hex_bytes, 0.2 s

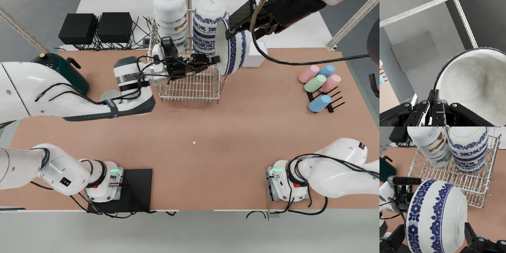R 128 281 358, -41 83 38, 90 30 31, 89. L 87 404 404, 98 -19 9, -14 -90 -41, 4. Camera 936, -1 93 36, 100 2 0

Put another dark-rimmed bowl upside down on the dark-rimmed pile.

7FE804802800800800000800800800800800800FFF
